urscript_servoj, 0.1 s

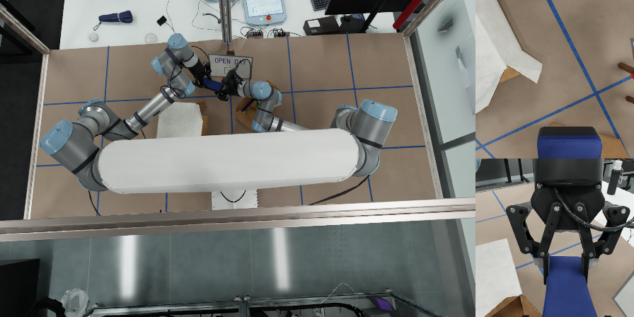R joints 33 -51 98 -46 99 20, 504 44 299, 40 67 -63, 86 -51 0, 72. L joints -53 -137 -90 -89 -147 -116, 543 106 280, -20 -35 -92, 86 -51 0, 46. Camera -189 -24 1645, 22 0 -98, -6 -100 -1
servoj([0.5797, -0.8943, 1.7157, -0.7968, 1.7283, 0.3502]) # right
rq_move(45) # right
servoj([-0.9305, -2.3843, -1.5624, -1.5495, -2.5608, -2.0292]) # left
rq_move(120) # left

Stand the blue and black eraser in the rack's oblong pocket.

servoj([0.5853, -0.8953, 1.7120, -0.7921, 1.7346, 0.3505]) # right
rq_move(160) # right
servoj([-0.9306, -2.3843, -1.5615, -1.5492, -2.5608, -2.0292]) # left
rq_move(237) # left
